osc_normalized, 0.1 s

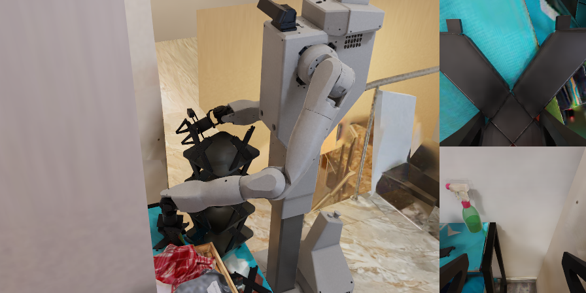R 443 -242 270, 93 1 -36, 0 -100 -2, 89. L 586 74 8, -3 -11 -99, -93 38 -1, 51. Camera 879 1502 1443, -28 -78 -56, -94 34 0

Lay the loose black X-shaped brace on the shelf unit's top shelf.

[0.000, 0.000, 0.000, 0.000, 0.000, 0.000, -0.98, 0.005, -0.019, 0.062, 0.004, 0.001, 0.001, 0.76]
